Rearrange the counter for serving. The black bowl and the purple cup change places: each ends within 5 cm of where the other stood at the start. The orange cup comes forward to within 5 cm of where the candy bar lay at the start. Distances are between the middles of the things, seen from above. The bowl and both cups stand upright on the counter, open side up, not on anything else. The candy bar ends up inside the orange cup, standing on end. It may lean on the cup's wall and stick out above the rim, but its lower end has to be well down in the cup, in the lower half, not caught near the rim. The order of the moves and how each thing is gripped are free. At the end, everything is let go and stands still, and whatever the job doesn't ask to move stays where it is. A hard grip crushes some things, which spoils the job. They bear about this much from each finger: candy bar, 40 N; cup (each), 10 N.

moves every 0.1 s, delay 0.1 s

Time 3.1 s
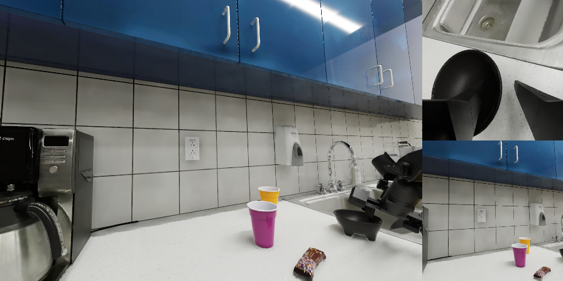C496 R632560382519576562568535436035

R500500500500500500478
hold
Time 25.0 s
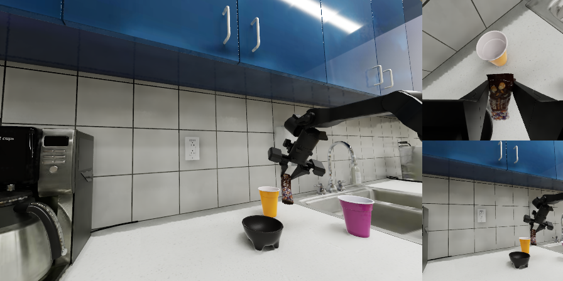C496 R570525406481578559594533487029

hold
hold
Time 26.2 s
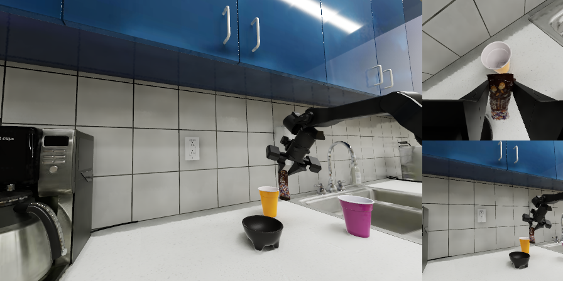C496 R568521411481572567595530496029

R488470554534489485500
R487476557535491483500
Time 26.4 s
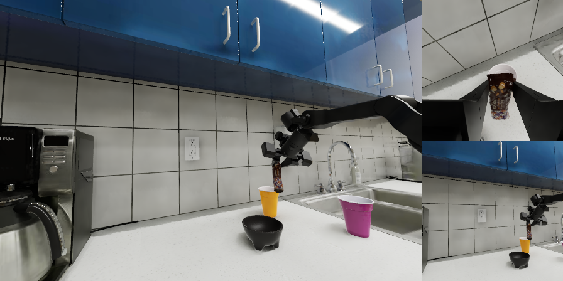C496 R566514421480557579597521510029

R491501546524494487500
R494524529510497492500
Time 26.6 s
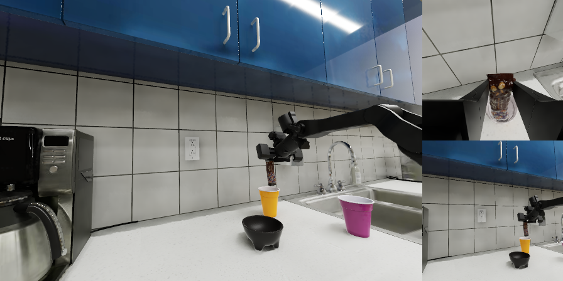C496 R563511432480540589598506519029

R497537515499499496500
R498541509495500498500
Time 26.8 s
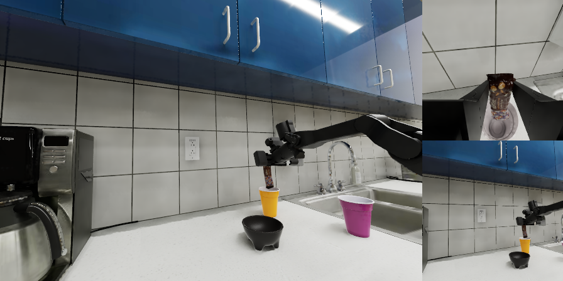C496 R562517437480537591598501521029

R499542506494500499500
R499541506494500499500
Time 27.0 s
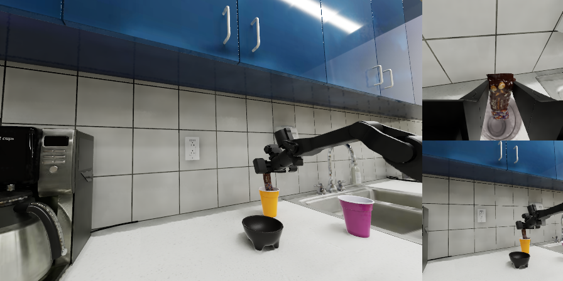C496 R562525438481541589598501521029

R498535505495500498500
R499527504496500499500
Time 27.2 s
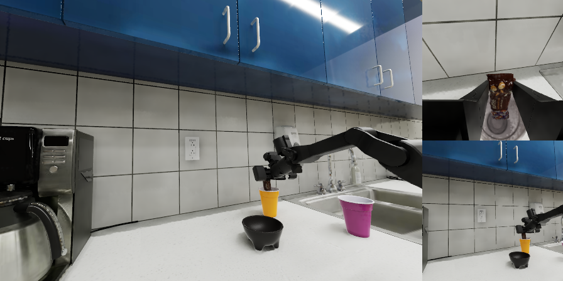C496 R562533439481545587598501521029

R499520503497500499500
R499519503497500499500
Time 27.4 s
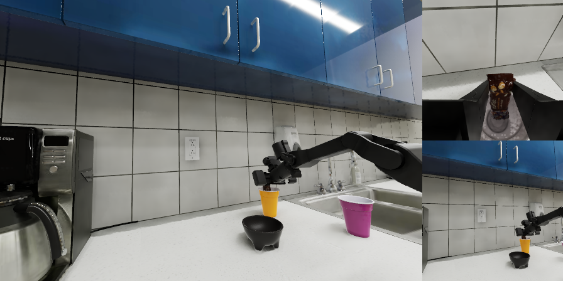C496 R562538440481547586598501521029

R499511502
R500505501
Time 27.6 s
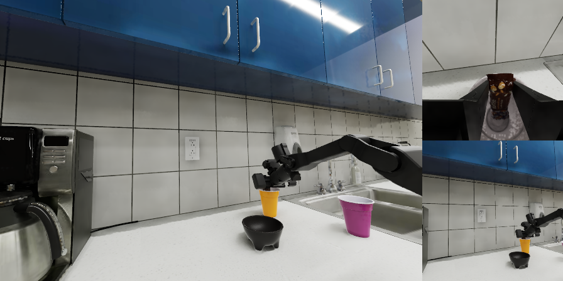C496 R562541440482549585598501521029

hold
hold
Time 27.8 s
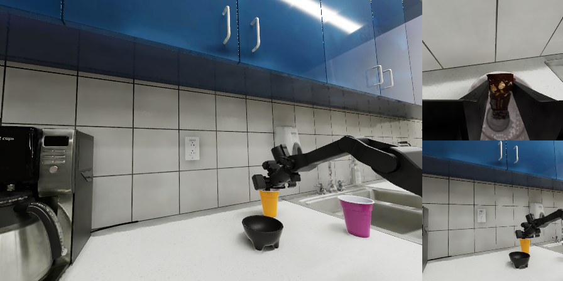C496 R562542440482549585598501521029

R501500500500500500514
R501499499500500500511
R503492490500500500505
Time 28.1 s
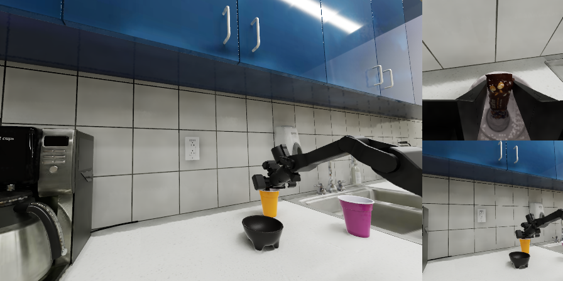C496 R562542440482549585598501521039

R504486482
R506486470
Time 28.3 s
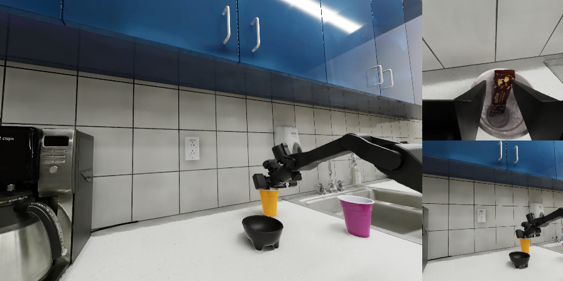C496 R562540438482549585598501521038

R508488461
R509505456503500501500
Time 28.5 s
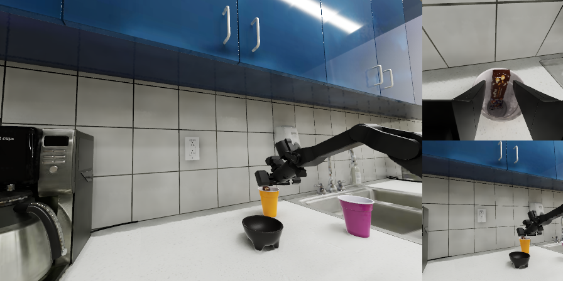C496 R564536432482549585598501521039

R508520456507500502500
R507532468511500502500
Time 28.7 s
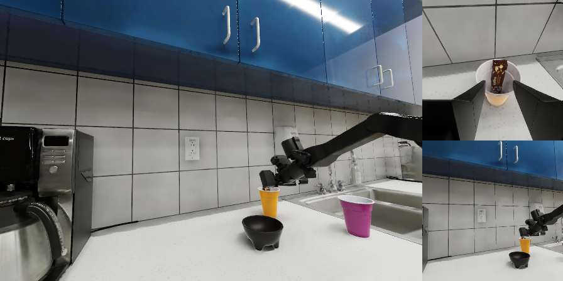C496 R565537423481546587598501521039

R504536481513500503500
R502521492509500502500
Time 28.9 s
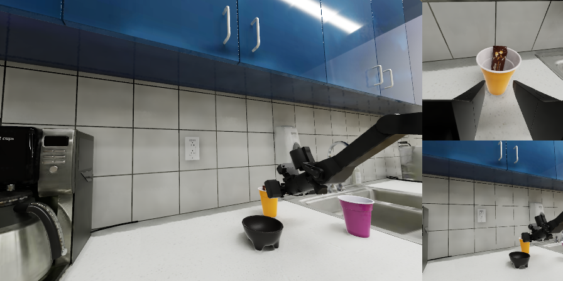C496 R567543417480538590598501521039

R500508497
hold
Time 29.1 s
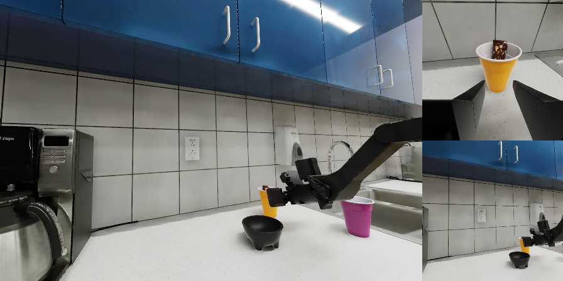C496 R567547416480533592598501521039

hold
hold
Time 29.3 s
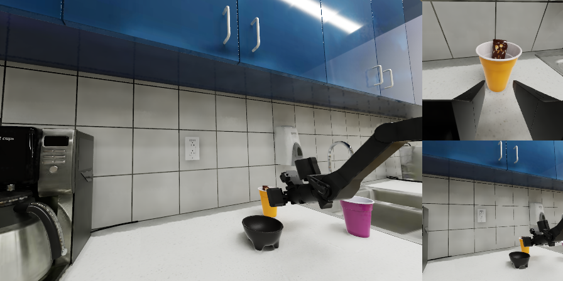C496 R567547416480533592598501521039

hold
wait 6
R499504509500500500540
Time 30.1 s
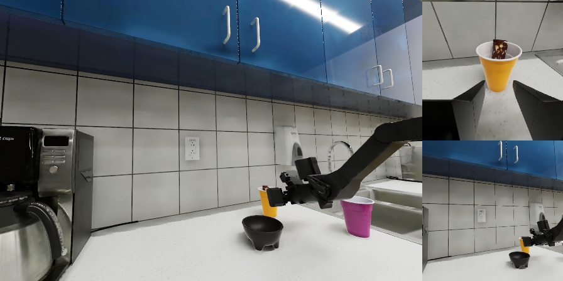C496 R567547416480533592598501521039

R496507518501500500540
R494511529501500500533
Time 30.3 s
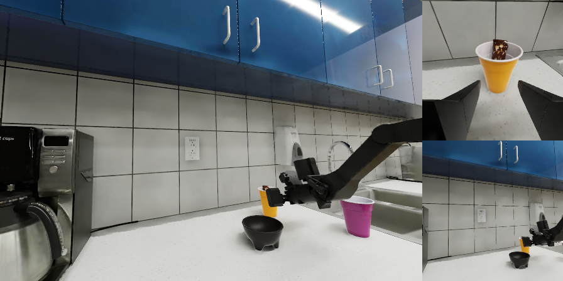C496 R566548418480533592598501521064

R493513534500500500511
R493512533
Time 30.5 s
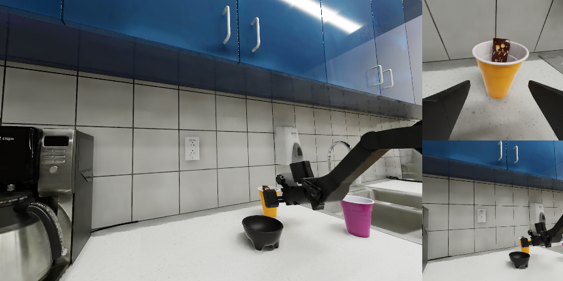C496 R565550424480532592598501521084

R494511529
R496508522
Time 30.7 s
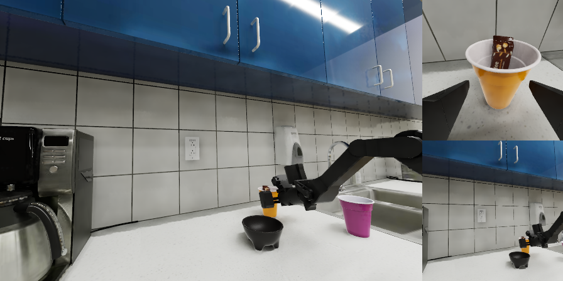C496 R564553430480533592598501521085

R496505516
R498503508
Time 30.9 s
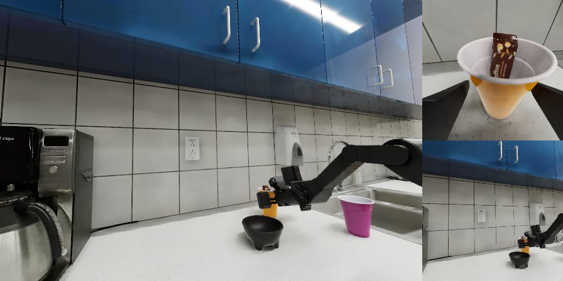C496 R563554434480533592598501521085

R499502503
hold
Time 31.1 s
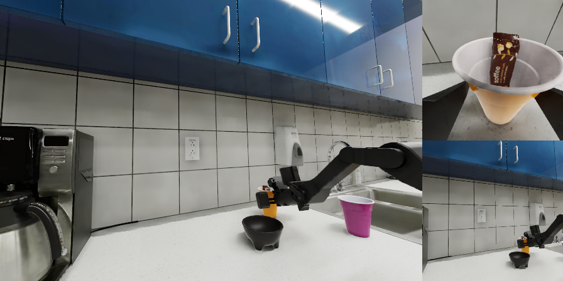C496 R562555436480533592598501521085

hold
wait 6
R500500500500500500486
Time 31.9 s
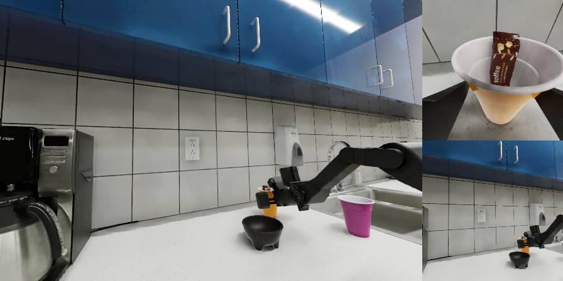C496 R563555436480533592598501521085

R499500500500500500486
R499500500500500500495
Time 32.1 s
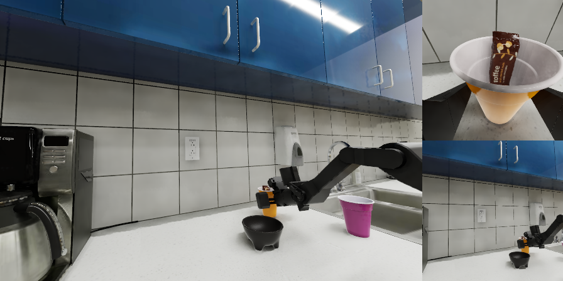C496 R563555436480533592598501521074

hold
hold
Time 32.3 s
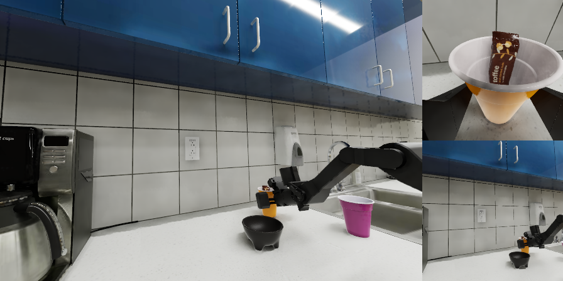C496 R563555436480533592598501521072

hold
R500489500
R500478499
R500482499
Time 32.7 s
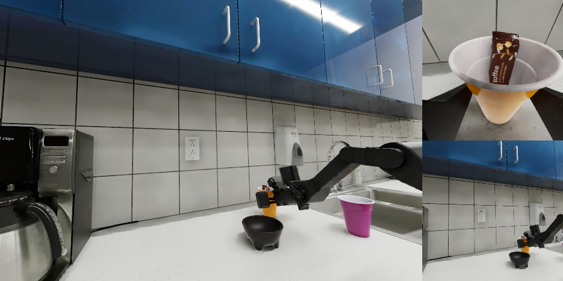C496 R563553436480534592598501521072

R500492500
hold
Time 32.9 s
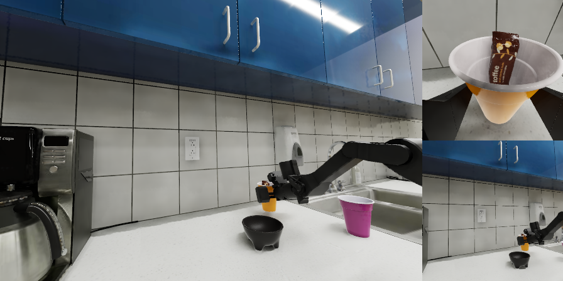C496 R563549436480533592598501521072

hold
hold
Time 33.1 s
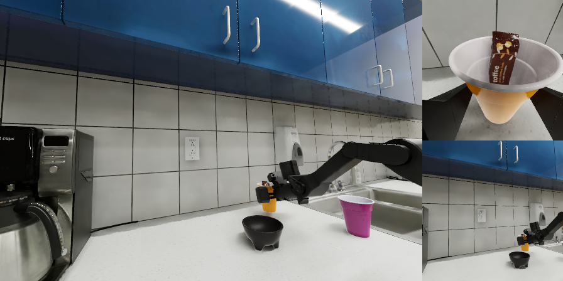C496 R563550436480533592598501521072

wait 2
R505498486
R511497472
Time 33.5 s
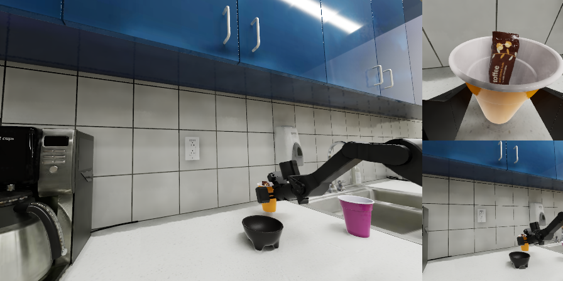C496 R563550435480534592598501521072

R515496454
R517495444500501500500
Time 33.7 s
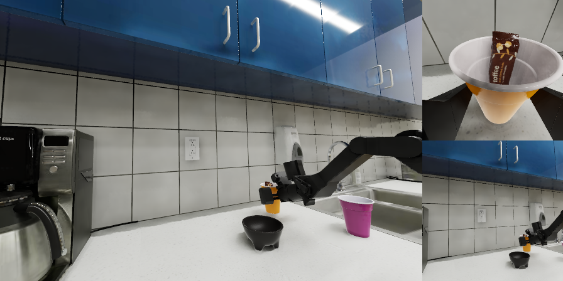C496 R565549428480534592598501520072

R515497437
R511497434
